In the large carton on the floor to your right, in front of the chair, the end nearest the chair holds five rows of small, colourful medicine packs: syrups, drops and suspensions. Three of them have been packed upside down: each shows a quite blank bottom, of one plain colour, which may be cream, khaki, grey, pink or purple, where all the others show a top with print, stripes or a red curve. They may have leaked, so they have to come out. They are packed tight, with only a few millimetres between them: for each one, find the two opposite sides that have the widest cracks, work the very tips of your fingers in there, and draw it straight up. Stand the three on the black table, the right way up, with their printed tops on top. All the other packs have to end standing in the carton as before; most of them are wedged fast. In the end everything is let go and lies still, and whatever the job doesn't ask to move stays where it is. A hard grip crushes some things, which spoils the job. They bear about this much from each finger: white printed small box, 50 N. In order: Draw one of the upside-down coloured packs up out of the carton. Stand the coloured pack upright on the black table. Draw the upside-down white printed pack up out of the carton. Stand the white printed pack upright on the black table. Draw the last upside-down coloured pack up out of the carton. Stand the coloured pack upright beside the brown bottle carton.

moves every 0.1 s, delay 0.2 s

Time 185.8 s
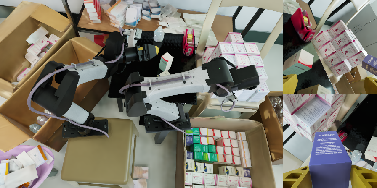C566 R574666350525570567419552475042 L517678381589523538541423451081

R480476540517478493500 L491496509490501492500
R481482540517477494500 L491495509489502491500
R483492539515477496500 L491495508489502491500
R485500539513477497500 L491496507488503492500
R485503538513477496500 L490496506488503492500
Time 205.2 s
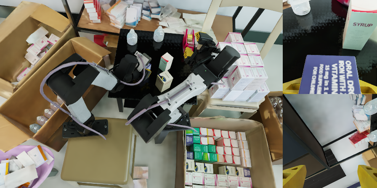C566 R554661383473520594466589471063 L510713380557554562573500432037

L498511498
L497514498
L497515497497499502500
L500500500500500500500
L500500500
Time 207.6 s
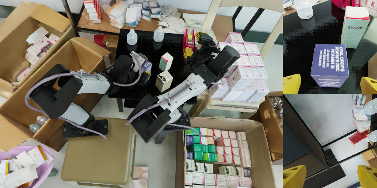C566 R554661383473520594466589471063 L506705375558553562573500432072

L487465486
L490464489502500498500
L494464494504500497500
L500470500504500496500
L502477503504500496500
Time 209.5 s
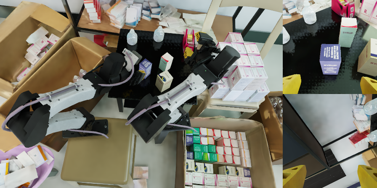C566 R554661383473520594466589471063 L500692369558552563573500432072

hold
hold
hold
hold
hold
hold
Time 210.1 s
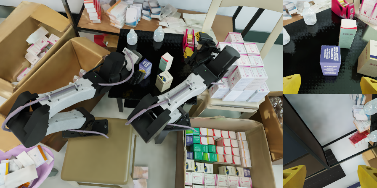C566 R554661383473520594466589471063 L500691369558552563573500432072

hold
hold
hold
hold
hold
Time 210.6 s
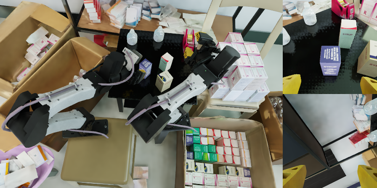C566 R554661383473520594466589471063 L500691369558552563573500432072

hold
hold
hold
hold
hold
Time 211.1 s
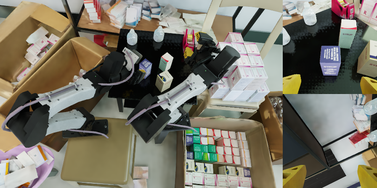C566 R554661383473520594466589471063 L500691369558552563573500432072

done
